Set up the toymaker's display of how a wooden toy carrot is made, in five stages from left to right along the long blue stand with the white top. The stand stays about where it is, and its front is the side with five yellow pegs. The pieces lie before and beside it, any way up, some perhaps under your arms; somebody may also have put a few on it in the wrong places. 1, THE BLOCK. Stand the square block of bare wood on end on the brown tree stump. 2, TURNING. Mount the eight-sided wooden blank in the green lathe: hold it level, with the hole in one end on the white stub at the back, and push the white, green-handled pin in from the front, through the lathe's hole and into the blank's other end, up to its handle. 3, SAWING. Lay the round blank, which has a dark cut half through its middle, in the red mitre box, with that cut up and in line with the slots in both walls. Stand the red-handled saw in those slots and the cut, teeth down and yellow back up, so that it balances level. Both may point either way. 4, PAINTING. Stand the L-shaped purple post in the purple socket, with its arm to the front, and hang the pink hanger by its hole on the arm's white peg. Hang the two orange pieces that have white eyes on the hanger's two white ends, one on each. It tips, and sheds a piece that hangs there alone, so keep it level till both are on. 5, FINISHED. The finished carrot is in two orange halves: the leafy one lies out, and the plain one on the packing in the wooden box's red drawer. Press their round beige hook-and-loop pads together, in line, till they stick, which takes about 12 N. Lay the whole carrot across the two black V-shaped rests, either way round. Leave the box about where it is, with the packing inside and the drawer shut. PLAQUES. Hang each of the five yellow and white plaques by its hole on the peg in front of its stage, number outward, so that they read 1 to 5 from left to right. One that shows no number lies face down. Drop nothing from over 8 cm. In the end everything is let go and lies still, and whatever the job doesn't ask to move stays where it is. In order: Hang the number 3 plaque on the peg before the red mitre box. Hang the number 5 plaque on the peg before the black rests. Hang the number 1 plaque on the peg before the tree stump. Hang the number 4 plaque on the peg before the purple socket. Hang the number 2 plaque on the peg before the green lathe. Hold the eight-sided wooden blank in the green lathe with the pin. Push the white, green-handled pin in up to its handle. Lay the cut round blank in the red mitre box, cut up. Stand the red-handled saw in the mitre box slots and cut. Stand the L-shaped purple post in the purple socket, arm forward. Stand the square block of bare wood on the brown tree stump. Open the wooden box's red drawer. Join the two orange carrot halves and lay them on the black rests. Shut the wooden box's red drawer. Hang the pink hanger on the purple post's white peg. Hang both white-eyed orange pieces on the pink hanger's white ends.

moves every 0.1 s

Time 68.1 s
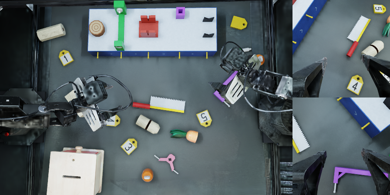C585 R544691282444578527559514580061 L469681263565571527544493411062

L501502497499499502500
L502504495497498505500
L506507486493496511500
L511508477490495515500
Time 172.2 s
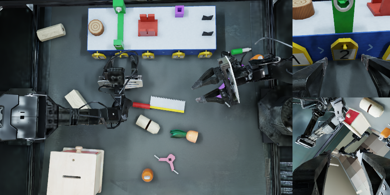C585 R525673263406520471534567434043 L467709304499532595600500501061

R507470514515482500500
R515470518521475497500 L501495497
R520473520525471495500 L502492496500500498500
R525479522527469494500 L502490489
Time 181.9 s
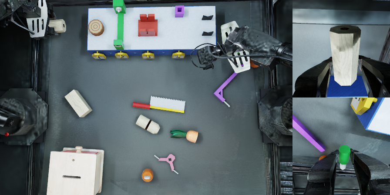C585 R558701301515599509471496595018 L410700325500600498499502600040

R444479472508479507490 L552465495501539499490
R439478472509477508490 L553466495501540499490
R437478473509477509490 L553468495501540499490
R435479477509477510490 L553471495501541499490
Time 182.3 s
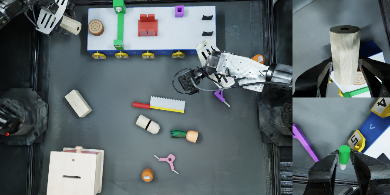C585 R537694290502598520446484583018 L427690323499600497547503588040

R433481480509476509490 L554472496501541499490
R431484483509476509490 L555474496501541499490
R430485485510475509490 L554476496501541499490
R429488489510474510490 L554478496502541499490
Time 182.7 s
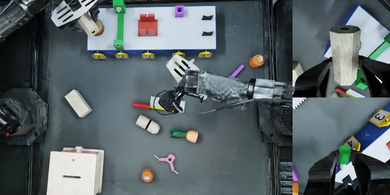C585 R514689283485595528426470560018 L445683321497600497584504554040

R427489492510474510490 L554479496502540498490
R426492497509474510490 L551483495502537498490
R426493500509474510490 L547487496502534498490
R427495505509474511490 L535495498502525498490
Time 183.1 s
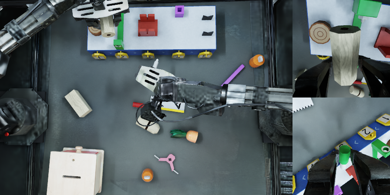C585 R488688281465589530414457528018 L461681318496600497599504512040

R427496508509474511490 L526501499502517498490
R438498513508479510490 L515501502502509498490
R449497520506484509490 L509500503502504498490
R467496522504491507490 L506497504503501497490
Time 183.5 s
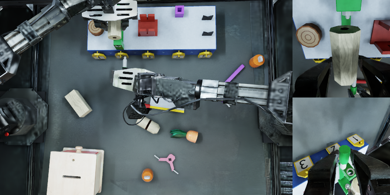C585 R468689283450583526414448500018 L466683318496600497600504501040

R480495521502496505490 L505494504503501497490
R490493514501499504490 L503493503502501498490
R495493509 L502493502
R497491506 L502493503
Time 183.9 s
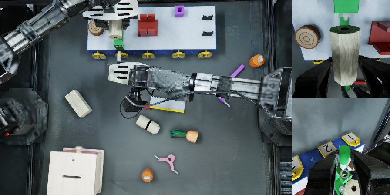C585 R465690286448581526415447496018 L466684318496600498600504501040

R498492505 L503493502
R498492504 L502493503
R498492505 L502493502
R499492504 L501494502
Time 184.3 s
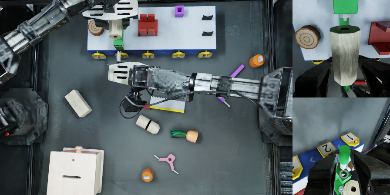C585 R464689287447581526416446496018 L466683319497600498600503501040

R499493504 L502495502
R499493504 L501496501
R500494501 L500498499
R500495500 L500497500
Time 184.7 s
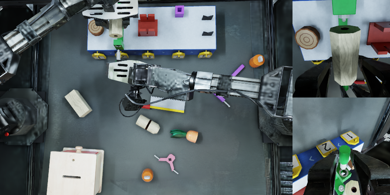C585 R464689288447581526416446497018 L467682319498600499600502500040

R500495499 L500499500
R500496500
R500497500
R500497500
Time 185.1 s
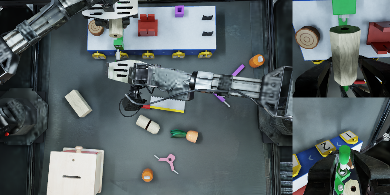C585 R464688288446580526416445497018 L467682319498600499600502500040

hold
hold
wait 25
R500501501 L500502500
R501501502 L500502500
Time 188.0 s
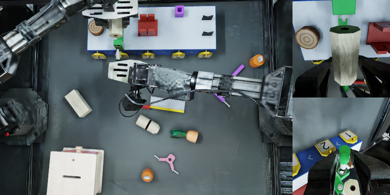C585 R464688288446580526417445497017 L467682319498600499600502500040

R501500503 L500505500
R501500505 L500508499
R501500506499499500490 L499514498
R500500506 L498518498
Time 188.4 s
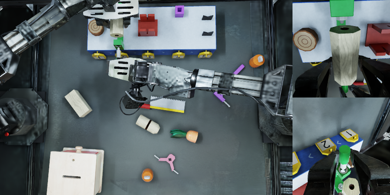C585 R465688289446580525416445497017 L467683319499600500600501500040

R500501505 L497520497
R500500504499499501490 L497522496
R499499502 L497522497
R499499502 L497521497
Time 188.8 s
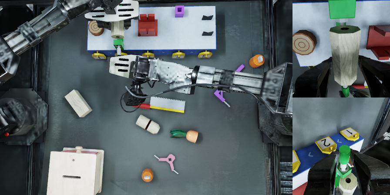C585 R465688291446580524417445497017 L468687320500600501600500500040

L497519497
L497519497498499503490
R498499499 L497517499498499503490
L496516501498500503490
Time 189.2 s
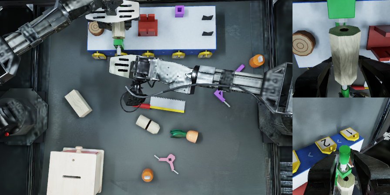C585 R465688291446580524417445497017 L468687319500600502600500500040

L496516503498500503490
L497516504498500503490
L497517504497500503490
L497515504498500502490
L496514504
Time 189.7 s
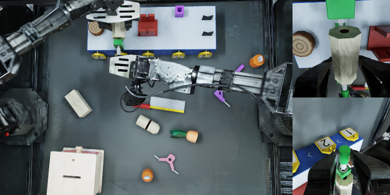C585 R465688291445580524417444497017 L468688319500600501600500500040

L496513504
L495515504498499503490
L496513503498499502490
L496511504
